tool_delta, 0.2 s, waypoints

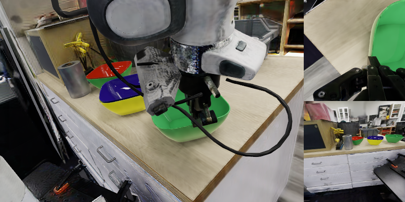R 48 261 348, -4 95 30, -12 -30 95, 2. Camera 356, -10 48 87, 98 20 0

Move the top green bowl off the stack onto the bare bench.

R502501499500500500498
